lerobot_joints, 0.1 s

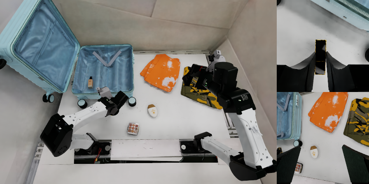R joints 17 54 78 -52 4 22, 254 -229 349, 86 19 -47, 5 -95 -30, 95. L joints -42 74 43 -44 -41 -66, 229 219 80, 58 37 -73, 50 -87 -4, 22. Camera -169 32 941, 51 0 -86, -1 -100 -1
{"right_j1.pos": 16.8, "right_j2.pos": 53.9, "right_j3.pos": 78.2, "right_j4.pos": -51.8, "right_j5.pos": 4.0, "right_j6.pos": 22.2, "right_grip.pos": 100, "left_j1.pos": -42.4, "left_j2.pos": 73.9, "left_j3.pos": 42.8, "left_j4.pos": -44.1, "left_j5.pos": -40.9, "left_j6.pos": -65.8, "left_grip.pos": 23}

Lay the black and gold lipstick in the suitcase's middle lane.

{"right_j1.pos": 16.8, "right_j2.pos": 53.9, "right_j3.pos": 78.2, "right_j4.pos": -51.8, "right_j5.pos": 4.0, "right_j6.pos": 22.2, "right_grip.pos": 100, "left_j1.pos": -38.4, "left_j2.pos": 69.1, "left_j3.pos": 54.8, "left_j4.pos": -59.5, "left_j5.pos": -35.0, "left_j6.pos": -54.9, "left_grip.pos": 6}
